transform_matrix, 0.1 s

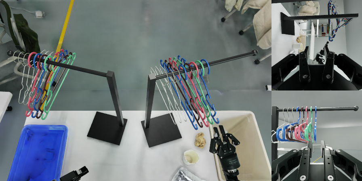R 420 -364 407, 86 30 41, 34 -94 0, 23. L 255 204 335, 57 -82 -10, 3 -10 99, 44. Camera 159 -25 1223, 48 2 -88, 2 -100 -1
right matrix: -0.385 0.335 0.860 0.420 -0.140 -0.942 0.304 -0.364 0.912 -0.003 0.409 0.407; gripper: 0.023
left matrix: 0.822 0.027 0.568 0.255 0.568 -0.100 -0.817 0.204 0.035 0.995 -0.098 0.335; gripper: 0.044

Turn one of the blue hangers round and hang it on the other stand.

right matrix: -0.385 0.334 0.860 0.421 -0.139 -0.943 0.304 -0.365 0.912 -0.003 0.410 0.407; gripper: 0.022
left matrix: 0.822 0.053 0.567 0.249 0.569 -0.056 -0.820 0.199 -0.011 0.997 -0.076 0.335; gripper: 0.040
